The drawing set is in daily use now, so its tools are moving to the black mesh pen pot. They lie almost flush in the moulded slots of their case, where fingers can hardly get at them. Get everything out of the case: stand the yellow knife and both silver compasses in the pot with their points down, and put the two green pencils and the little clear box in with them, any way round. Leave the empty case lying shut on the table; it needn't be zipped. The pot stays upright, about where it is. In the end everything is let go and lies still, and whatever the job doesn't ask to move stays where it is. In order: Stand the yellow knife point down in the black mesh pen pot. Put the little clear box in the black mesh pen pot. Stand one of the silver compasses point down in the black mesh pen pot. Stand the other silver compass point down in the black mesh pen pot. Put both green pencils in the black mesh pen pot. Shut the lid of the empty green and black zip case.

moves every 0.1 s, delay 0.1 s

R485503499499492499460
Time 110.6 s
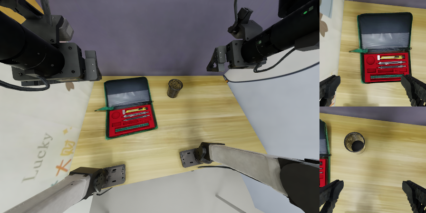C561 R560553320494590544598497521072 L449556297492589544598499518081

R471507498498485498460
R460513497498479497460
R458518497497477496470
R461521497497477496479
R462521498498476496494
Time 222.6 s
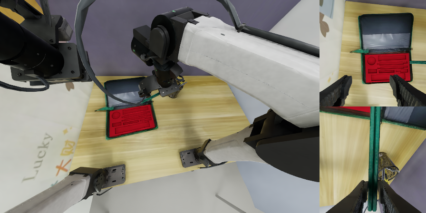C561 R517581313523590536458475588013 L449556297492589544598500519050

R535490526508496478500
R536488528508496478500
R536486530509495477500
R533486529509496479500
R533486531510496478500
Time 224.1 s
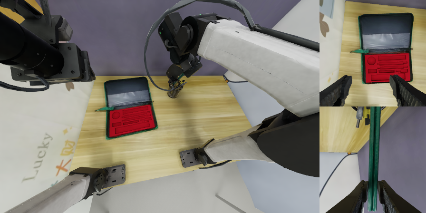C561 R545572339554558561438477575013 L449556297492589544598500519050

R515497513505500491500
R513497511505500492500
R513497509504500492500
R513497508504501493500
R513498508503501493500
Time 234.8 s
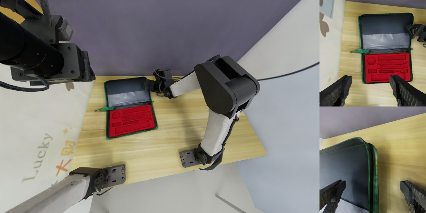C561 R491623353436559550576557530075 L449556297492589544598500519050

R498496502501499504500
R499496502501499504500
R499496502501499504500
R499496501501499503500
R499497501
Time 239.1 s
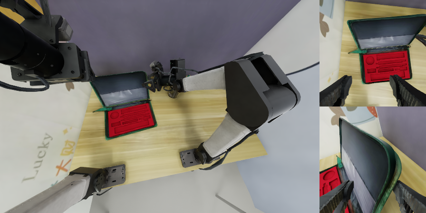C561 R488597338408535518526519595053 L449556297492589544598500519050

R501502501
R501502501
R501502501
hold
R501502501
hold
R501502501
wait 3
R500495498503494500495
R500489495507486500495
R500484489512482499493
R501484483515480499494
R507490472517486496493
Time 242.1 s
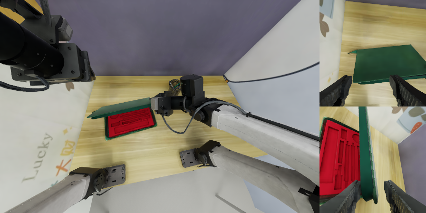C561 R499598296419554523480437575032 L449556297492589544598500519050

R513546478512488476508
R511546482511489475512
R510546485510490474507
R509547488507492474517
R510545492506493474514
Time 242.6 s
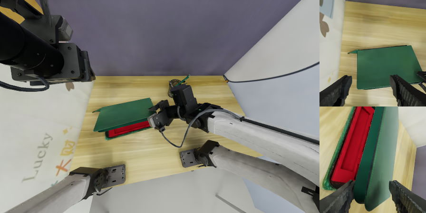C561 R500612288432571518451438562054 L449556297492589544598500519050

R513534495505496479510
R516523497504498484500
R520510498504500490500
R523506495503501494500
R525494492502501496500
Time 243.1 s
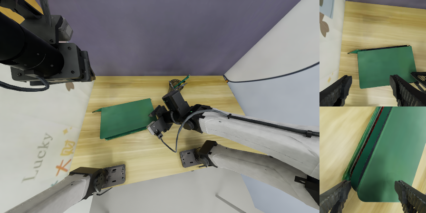C561 R503618286442579518441443557060 L449556297492589544598500519050

R528488489501501496500
R526474488499500495513
R524464488497500495513
R520452490496500496515
R520450488496500496509
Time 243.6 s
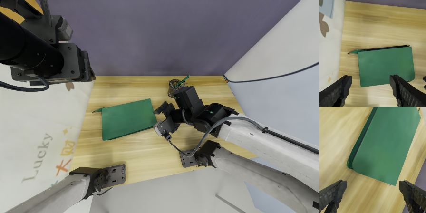C561 R510600286441577524443439554078 L449556297492589544598500519050

R518473486494499495505
R514495485493499494500
R511511487492499494500
R508511490494499495500
R505508494496499497500
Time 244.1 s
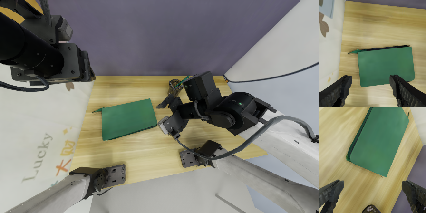C561 R514594283443580521440443556080 L449556297492589544598500519050

R504505496497500498500
R503504498
R502503499
R501502499
hold
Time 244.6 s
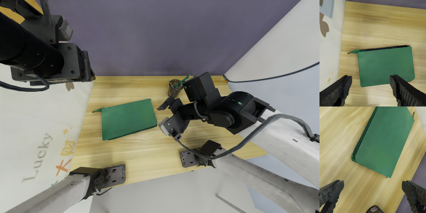C561 R514595282445581520439445557080 L449556297492589544598500519050

hold
hold
hold
hold
hold
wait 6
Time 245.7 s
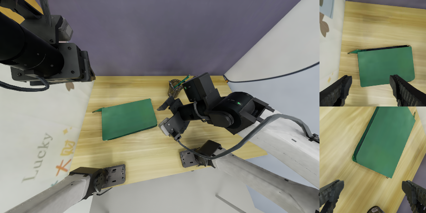C561 R515595282445581519439445558080 L449556297492589544598500519050

done
